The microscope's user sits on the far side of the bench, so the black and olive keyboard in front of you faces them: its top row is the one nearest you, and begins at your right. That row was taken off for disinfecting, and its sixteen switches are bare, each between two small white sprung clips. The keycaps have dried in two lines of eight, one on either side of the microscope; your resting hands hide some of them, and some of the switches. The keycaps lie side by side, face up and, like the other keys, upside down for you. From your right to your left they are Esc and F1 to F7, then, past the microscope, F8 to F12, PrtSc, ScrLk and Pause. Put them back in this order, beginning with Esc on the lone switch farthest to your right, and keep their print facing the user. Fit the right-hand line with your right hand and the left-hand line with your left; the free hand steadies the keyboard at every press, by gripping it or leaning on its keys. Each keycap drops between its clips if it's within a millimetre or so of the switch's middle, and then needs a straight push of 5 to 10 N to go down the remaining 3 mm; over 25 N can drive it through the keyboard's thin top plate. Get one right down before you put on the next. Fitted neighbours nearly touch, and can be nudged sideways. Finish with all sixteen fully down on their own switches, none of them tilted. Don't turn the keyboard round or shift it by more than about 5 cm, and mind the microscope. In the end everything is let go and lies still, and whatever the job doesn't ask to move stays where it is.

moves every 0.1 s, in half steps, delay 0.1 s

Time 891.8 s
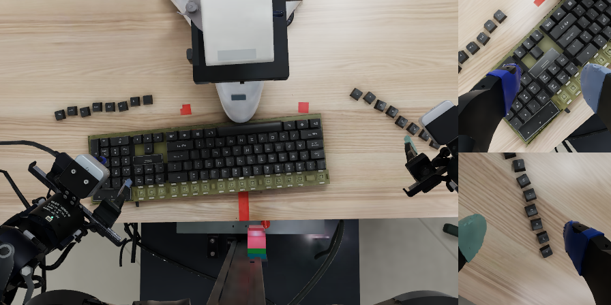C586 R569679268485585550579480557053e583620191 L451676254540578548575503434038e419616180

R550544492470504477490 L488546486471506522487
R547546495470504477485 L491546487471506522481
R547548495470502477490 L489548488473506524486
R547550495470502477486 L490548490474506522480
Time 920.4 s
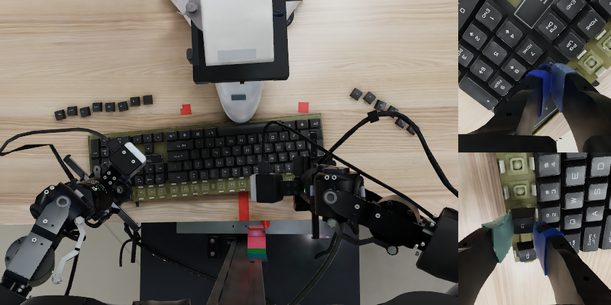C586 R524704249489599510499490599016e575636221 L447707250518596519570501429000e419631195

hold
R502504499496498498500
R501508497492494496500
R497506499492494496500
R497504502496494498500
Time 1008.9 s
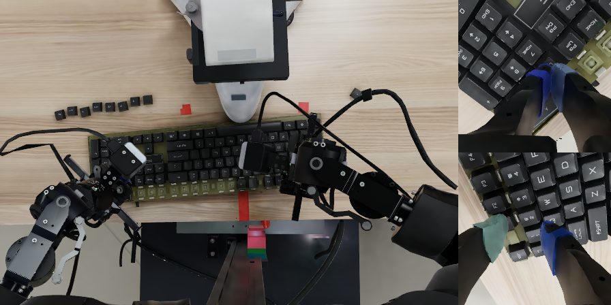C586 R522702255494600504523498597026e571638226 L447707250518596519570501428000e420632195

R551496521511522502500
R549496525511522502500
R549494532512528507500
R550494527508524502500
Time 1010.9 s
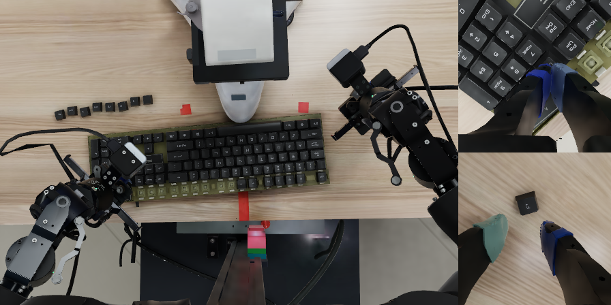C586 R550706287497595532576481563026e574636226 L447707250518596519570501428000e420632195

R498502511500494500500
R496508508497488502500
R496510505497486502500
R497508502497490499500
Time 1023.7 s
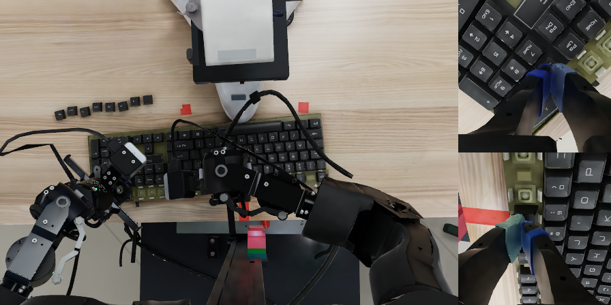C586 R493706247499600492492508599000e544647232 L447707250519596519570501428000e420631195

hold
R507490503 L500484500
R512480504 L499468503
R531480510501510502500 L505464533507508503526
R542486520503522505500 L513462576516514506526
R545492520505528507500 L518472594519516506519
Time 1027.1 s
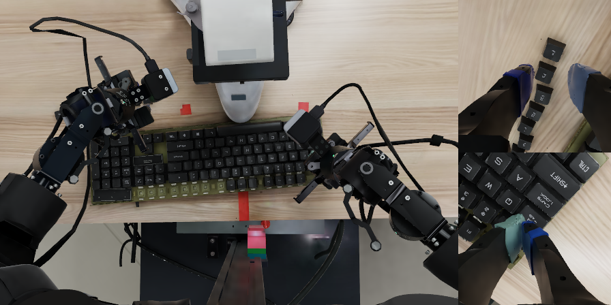C586 R530704260482597519571499571000e576636215 L454705287513595527540520410026e425637227

R504496502
R504498502
hold
hold
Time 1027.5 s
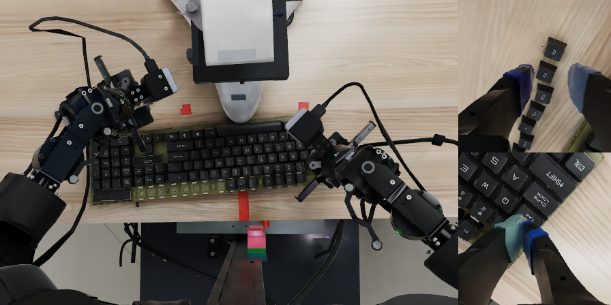C586 R530704260482597519571499570000e576636215 L454705287513595527540520410026e425637227

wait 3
L504512502497514499500
L508522504493528500500
L499530503491532504500
L502532503489530502500
L498528501491524501500e510486539
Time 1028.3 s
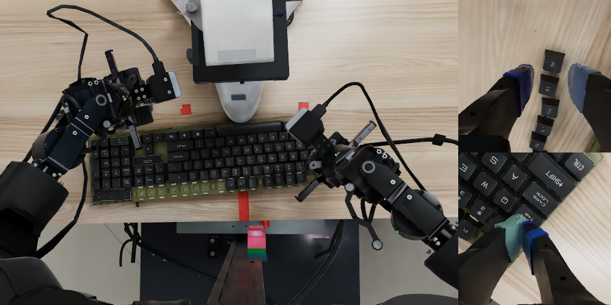C586 R530704260482597519571499570000e576636215 L456708288518596521522517404026e426636231

L497522499492516503500e506482537
L494516499495510503500
L493510500497506502500
L499506498
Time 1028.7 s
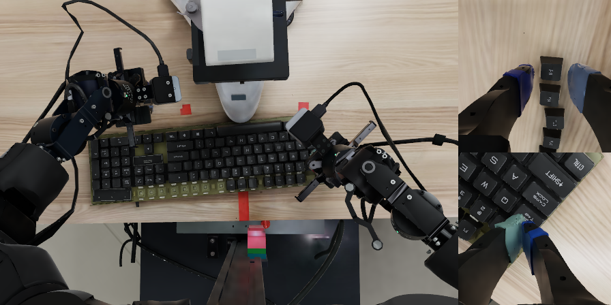C586 R530704260482597519571499570000e576636215 L456712288520597515512513402026e428634237

hold
L500502500498500501486
L500502500498500501486
L500502500501500502491
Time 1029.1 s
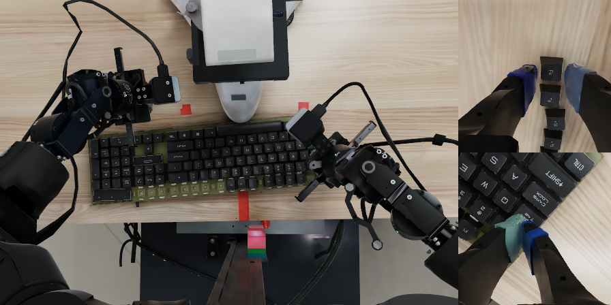C586 R530704260482597519571499570000e576636215 L456712288520597514511512401018e428634237

hold
hold
hold
R500508500 L499486498498500501507
R500516500 L499470498
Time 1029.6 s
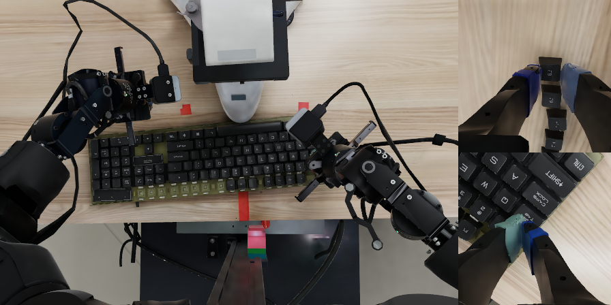C586 R530704260482597519571499570000e576636215 L456712288519597514511512401015e427633237

R499518498 L507450488502498496500
R496514498 L511436478507496495500e453464477
R492510496 L522450454505494494500e453466467
R492508496 L525470437507496495500
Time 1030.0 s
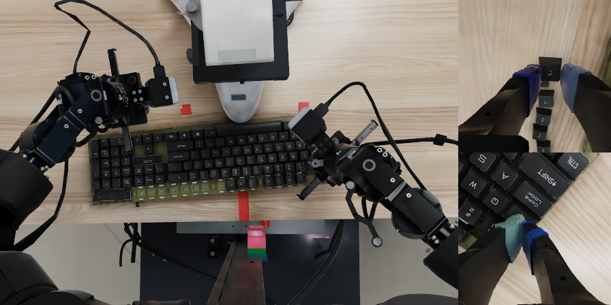C586 R532706261483597519572499570000e576636215 L456703285519597516514514402015e422630233

R492506496 L529482429505496494500
R494506495 L531490425503496493500
R494508492 L535492430504496492500
R496508491 L535496428504496492500
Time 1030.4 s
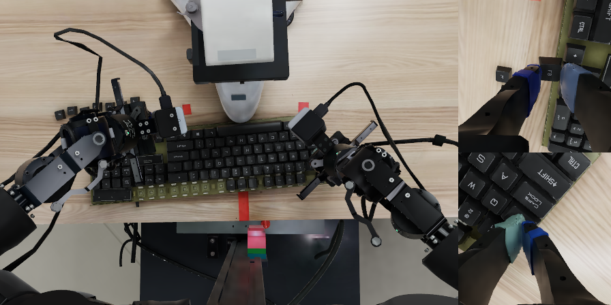C586 R531706261483597520572499570000e576636215 L461700272521595521519518403015e416627226

R494506492 L522498451
R495506493 L530498455501496497500
R497506492 L543496456505492497500
R497506492 L560498439503496493500e513528469
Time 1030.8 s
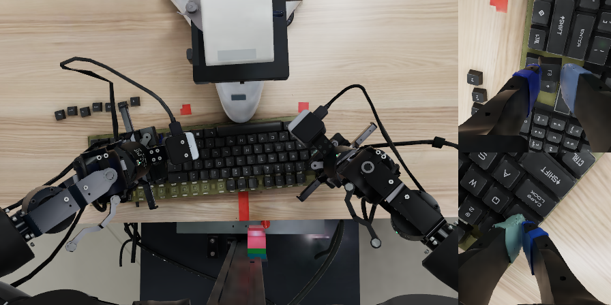C586 R531707260483597519572499570000e576637214 L466699264522594526523521405015e415627221

R497506492 L571498444502496492500e521538471
R497506492 L574496459503492491500
R497506492 L567494471506492491500
R497506492 L545496477503496493500
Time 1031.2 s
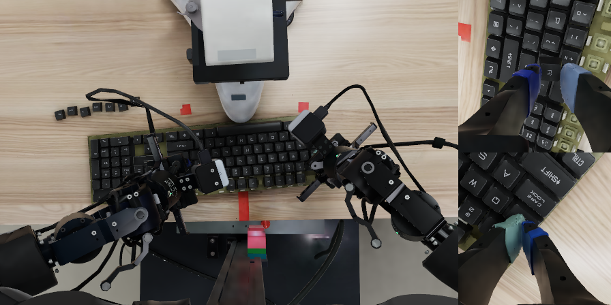C586 R531707260482596520572499570000e576636214 L478700254524593529528522407015e419633217

R497506492 L536500475
R497506492 L534500482
R497506492 L539498479e525528480
R496506491 L530498484e523524477
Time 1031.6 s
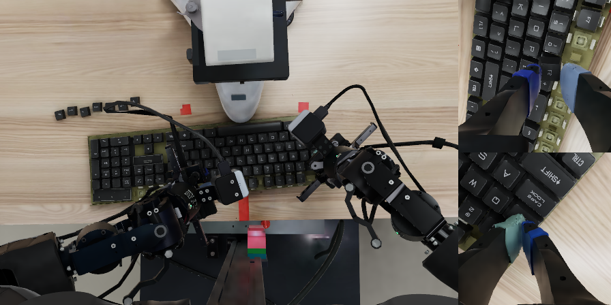C586 R531707260482596520572499570000e576636214 L485700250525592530529523407015e423638216

R496506491 L525498490
R497506492 L518496498
R497506492 L511498498
R497506492 L505504497496504501500
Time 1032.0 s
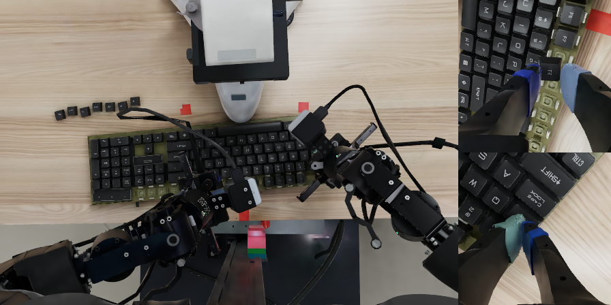C586 R531707260482596520572499570000e576636214 L489700248525592529528522407015e426641213

R497506492 L503510498489508502500
R497506492 L503512501488510503500
R497506492 L500512507489510505500
R497506492 L499508506495506503500
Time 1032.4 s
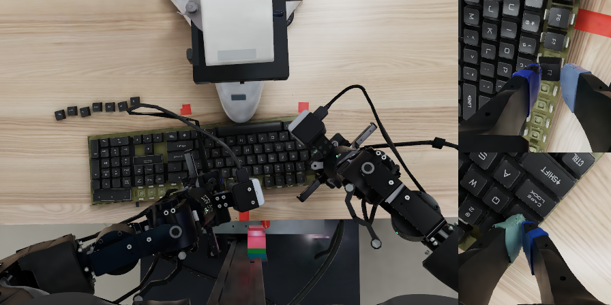C586 R531707260482596520572499570000e576636214 L490702247525595520521515403015e427642215

R497506492 L500502507e504504495
R497506492
R497506492
R497506492 L498498504
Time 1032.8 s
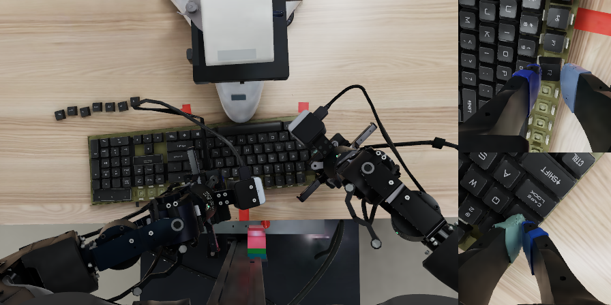C586 R531707260482596520572499570000e576636214 L490702247525595519520515403015e428642215

R497506492 L499498506
R497506492
R497506492
R497506492
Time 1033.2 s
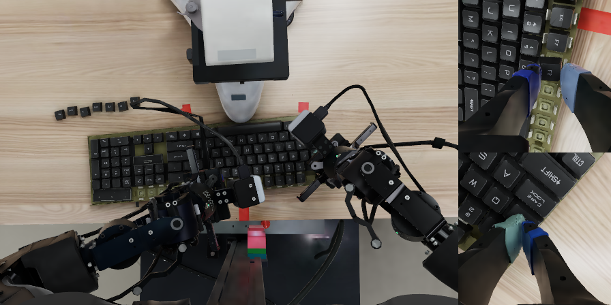C586 R531707260482596520572499570000e576636214 L490702248525595520520515403015e428642215

R497506492
R497506492
R497506492
R497506492
R499502496 L502508496494506502500
R502500499 L504514495485512503500
L502514499488510503500
L499510506493508505500
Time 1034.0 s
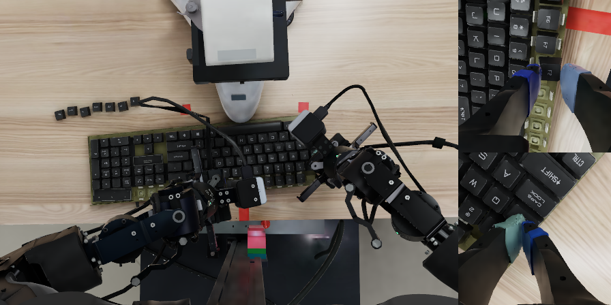C586 R531707260482596520571499570000e576636214 L491704246525596512515509402015e429643217

L499508503493506505500
R498502497 L501506504494506502500
R501502494 L499504503496504501500
R502504492
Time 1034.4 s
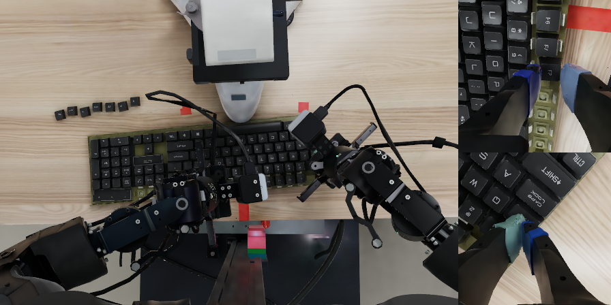C586 R531707260482596520571499570000e576636214 L490705246523597507511504401015e430644219

R503504493 L501502502498504501500
R505506489 L500504500
R505506489 L498506501
R505508487 L498506501498502501500
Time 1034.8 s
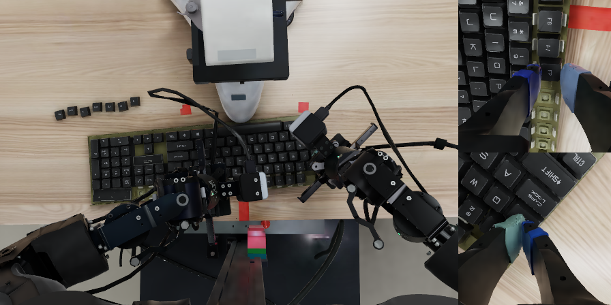C586 R531707260481596520571499570000e576636214 L491706247523597506510504401015e431644220

R505508487 L498508501
R504506488 L497508499
R505506487 L497506499498500501514
R505508487 L501502497498500501505
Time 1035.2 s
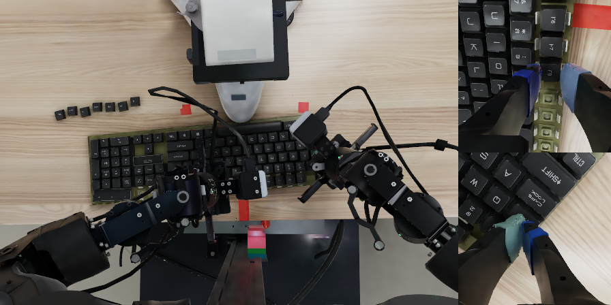C586 R531707260481596521571499570000e577636214 L490706247522597505509503400017e431644220

R505506489
R505506489
R505506489
R505506489
